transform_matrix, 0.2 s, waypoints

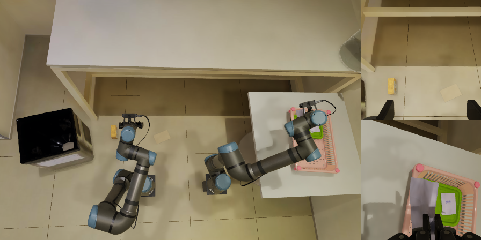R 339 -699 1027, 33 -37 -87, 10 -90 42, 9. L 376 351 797, 51 1 -86, 1 -100 -1, 88. Camera -122 195 2373, 31 -10 -95, -3 -100 9
right matrix: 0.938 0.102 0.332 0.339 0.229 -0.900 -0.370 -0.699 0.261 0.423 -0.868 1.027; gripper: 0.009
left matrix: 0.859 0.007 0.512 0.376 0.002 -1.000 0.011 0.351 0.512 -0.009 -0.859 0.797; gripper: 0.088

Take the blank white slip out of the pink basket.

right matrix: 0.865 0.298 0.404 0.422 0.408 -0.886 -0.220 -0.621 0.292 0.355 -0.888 1.007; gripper: 0.000
